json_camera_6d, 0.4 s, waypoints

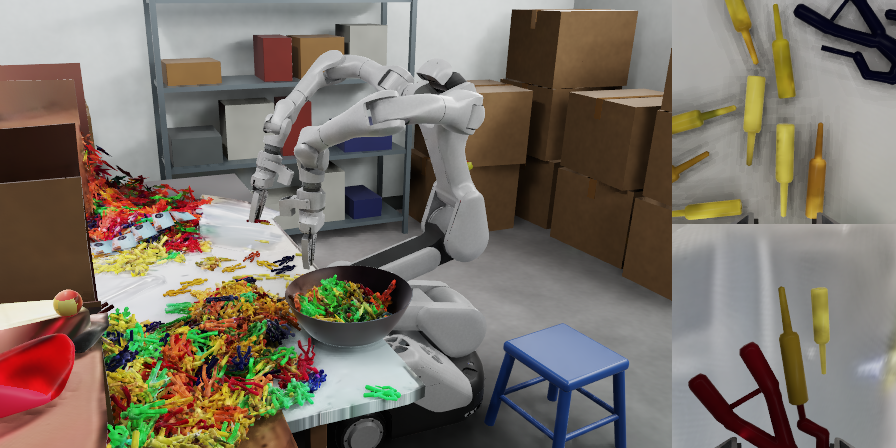R -290 -23 2234, -27 95 18, -25 11 -96, 38. L -85 120 1929, -5 93 36, 28 -33 90, 22. Camera 833, 0 -94 -34
{"right": {"position": [-0.290, -0.023, 2.234], "rotation": [0.930, 0.303, -0.208, -0.250, 0.109, -0.962], "gripper": 0.038}, "left": {"position": [-0.085, 0.120, 1.929], "rotation": [-0.960, -0.142, 0.242, 0.276, -0.331, 0.902], "gripper": 0.022}}

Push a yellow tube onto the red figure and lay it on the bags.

{"right": {"position": [-0.326, -0.039, 2.300], "rotation": [0.955, 0.275, -0.113, -0.199, 0.309, -0.930], "gripper": 0.031}, "left": {"position": [-0.086, 0.120, 1.928], "rotation": [-0.959, -0.144, 0.243, 0.278, -0.330, 0.902], "gripper": 0.024}}
